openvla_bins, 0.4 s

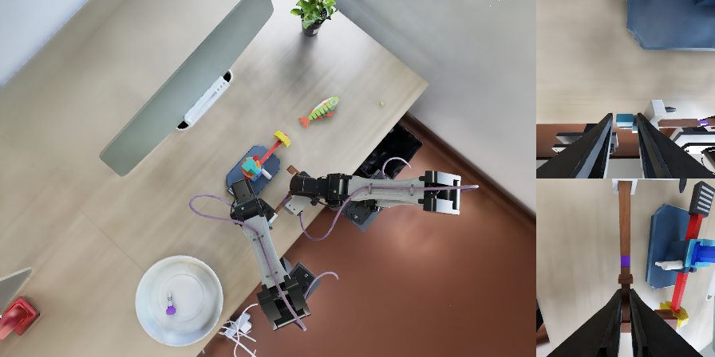R 95 34 1096, -40 2 91, -72 -63 -31, 10. L -23 133 1078, 13 18 98, 65 -76 6, 30. Camera 1176, 0 -10 -100

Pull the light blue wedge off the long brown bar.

128 128 128 127 128 128 0 126 125 127 127 127 129 0
